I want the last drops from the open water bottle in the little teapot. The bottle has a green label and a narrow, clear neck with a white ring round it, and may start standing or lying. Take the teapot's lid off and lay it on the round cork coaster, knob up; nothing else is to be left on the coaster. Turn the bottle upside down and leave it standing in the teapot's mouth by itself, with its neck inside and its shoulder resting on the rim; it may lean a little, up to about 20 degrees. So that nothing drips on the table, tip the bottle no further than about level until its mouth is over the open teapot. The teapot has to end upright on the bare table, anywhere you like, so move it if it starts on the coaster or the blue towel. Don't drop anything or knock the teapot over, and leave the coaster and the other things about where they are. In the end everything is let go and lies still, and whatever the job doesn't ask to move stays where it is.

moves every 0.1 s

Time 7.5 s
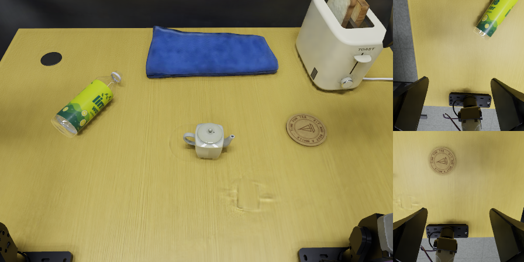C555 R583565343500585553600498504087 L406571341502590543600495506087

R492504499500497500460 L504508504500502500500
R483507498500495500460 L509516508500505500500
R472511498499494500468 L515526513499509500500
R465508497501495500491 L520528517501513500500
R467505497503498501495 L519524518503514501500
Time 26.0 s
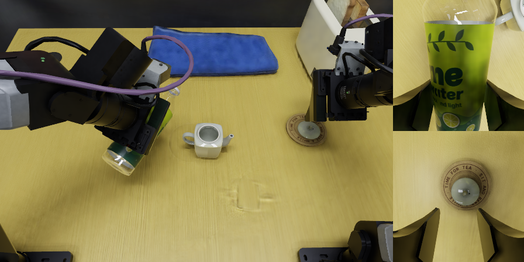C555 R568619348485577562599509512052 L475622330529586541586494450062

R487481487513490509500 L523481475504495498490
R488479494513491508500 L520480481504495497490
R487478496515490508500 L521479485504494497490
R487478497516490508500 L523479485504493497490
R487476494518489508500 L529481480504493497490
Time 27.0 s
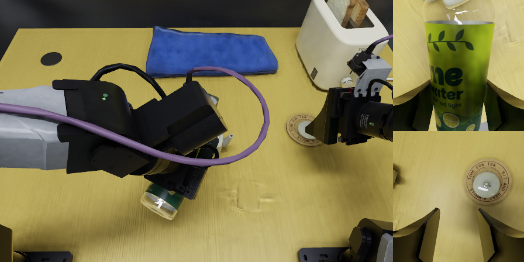C555 R564613336462555575592520532052 L496620308529587539588490454062

R481471489525484505500 L511491494485487494490
R480471485528483505500 L511488496479486492490
R480468484530482504500 L512486495476487491490
R480469484529481502500 L513482493474487491490
R479470484528481500500 L514479491473488491490
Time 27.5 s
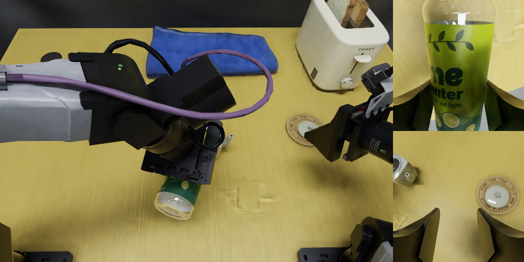C555 R560609329450533580587515548052 L500618308531592526593477471062

R479471483525482499500 L514476492473488491490
R480474483522484499500 L512475492473488491490
R483476483518487499500 L511474493472487491490
R484480482513489499500 L511473494472487491490
R487486486508492499500 L512472496472487491490
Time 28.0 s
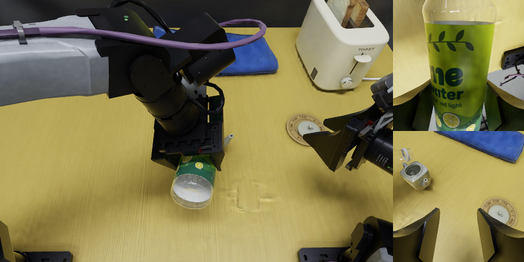C555 R556601323439514578579500562052 L506612308538592504592462499062

R490492489504494500500 L512471497472487491490
R493494492502495500500 L511471498471487491490
R494494493503496500500 L510470499471487491490
R494493494503496500500 L509470501471487490490
R495493495503497500500 L508470502471486490490
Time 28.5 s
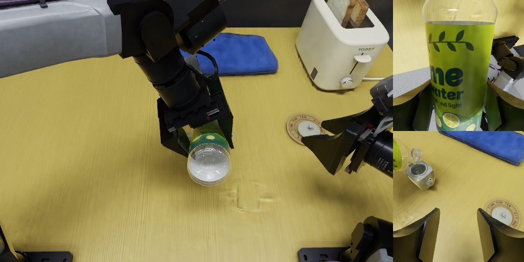C555 R554601322437513576577500564052 L511605312548586486586456527062

R496494496502497500500 L507470504471486489490
R497495497 L508470505471486489490
R498496498 L507469507471487488490
R500495500 L507469509471487488490
R500495500 L505469511471487487490
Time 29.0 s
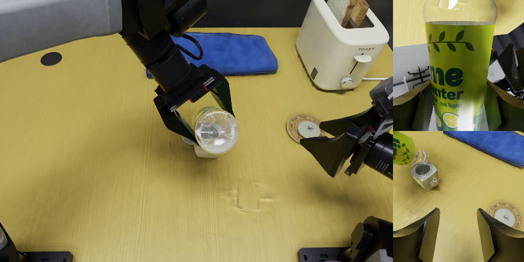C555 R553600321435512575575499566052 L513600317560575474574460554062

R501496501 L504469512470487487490
L502470513470488486490
L501470515471488486490
L501472509477492488490
L501473508479493488490
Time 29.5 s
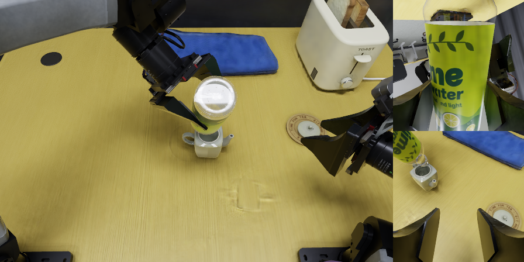C555 R553599321435512575575498566052 L513596324572561466560470574062

L501473507481494488490
L500475509481494488490
L499478507485495490490
L499480506486496491490
L499480505487496490490
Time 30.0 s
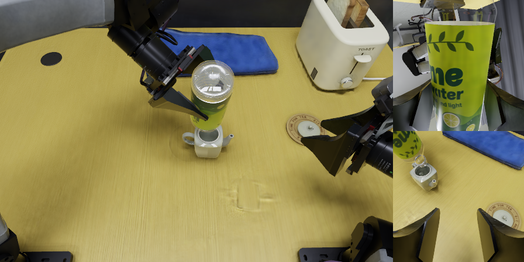C555 R553599321435512575575498566052 L513594327577553464553477581062

L499482507486496490490
L498484507487496491490
L498486506487497491490
L497487506487497491490
L498487504489498492490
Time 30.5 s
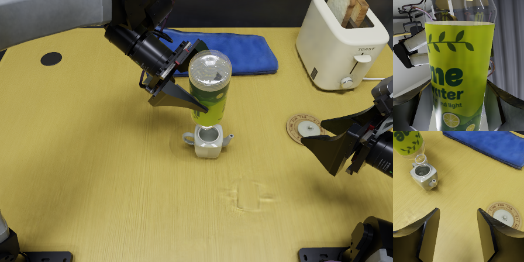C555 R554599321435512575575499566052 L512592329581545464549481585062

L498488502490498493490
L499488500492499494490
L499488500493499494490
L499487500493499494490
L498487499493500494490
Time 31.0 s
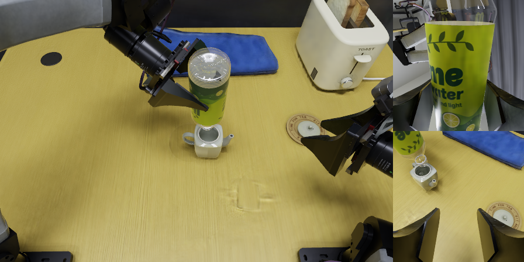C555 R554599321435512575575499566052 L512591330583543464547483587062

L498489499494500495490
L499491499495500496490
L499494498496500498490
L499497498497500499490
L499499498
